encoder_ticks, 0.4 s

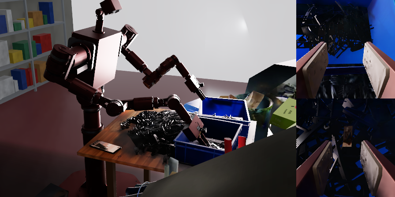R joints 164 -99 -110 -33 6 59 25, 672 -131 64, 60 8 -80, -4 -99 -13, 28. L joints 27 93 -41 -83 -7 91 -57, 586 208 192, 65 -2 -76, 10 -99 11, 35. Camera 923 -1679 872, -32 88 -34, 94 34 0
3919,916,801,1676,2113,2716,2333,28,2359,3107,1578,1107,1968,3088,1398,35

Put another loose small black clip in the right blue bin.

3882,918,840,1521,2078,2838,2319,25,2359,3107,1578,1107,1968,3088,1398,34
